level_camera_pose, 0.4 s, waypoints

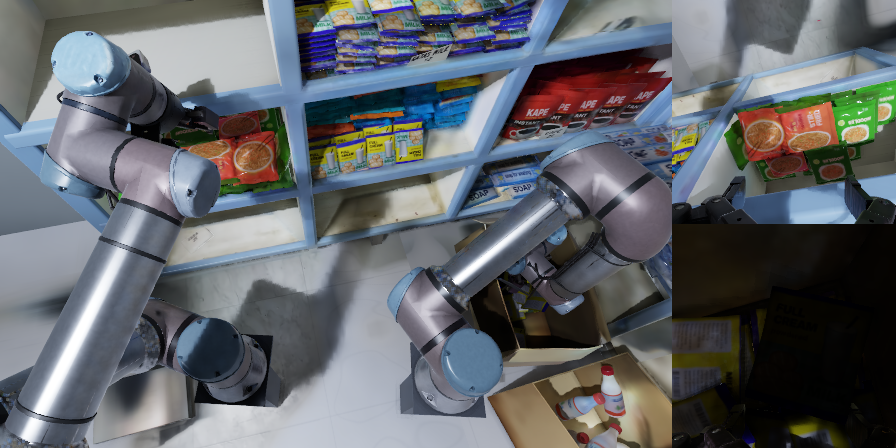R 567 1287 503, -8 99 -7, 19 8 98, 87. L -292 594 545, 1 88 48, -100 -1 4, 88. Camera 1346, 0 87 49, 100 0 0
R642822376492599493519508598087 L427648386501588548400499504088

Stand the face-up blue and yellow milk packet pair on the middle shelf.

R637822375485599505546502589087
